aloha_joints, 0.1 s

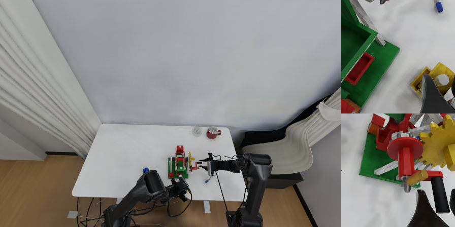R joints -7 125 -42 -82 -55 -24, 330 -164 135, 30 77 -56, 87 3 50, 30. L joints -62 131 -39 -9 -41 3, 193 -50 76, 38 -59 -71, -84 -54 0, 24. Camera -63 62 1103, 66 -1 -75, 1 -100 2
[-1.081, 2.281, -0.689, -0.160, -0.720, 0.059, 0.24, -0.126, 2.190, -0.730, -1.424, -0.956, -0.426, 0.30]

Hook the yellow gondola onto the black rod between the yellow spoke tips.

[-1.073, 2.281, -0.702, -0.142, -0.718, 0.057, 0.25, -0.128, 2.198, -0.738, -1.418, -0.958, -0.433, 0.30]
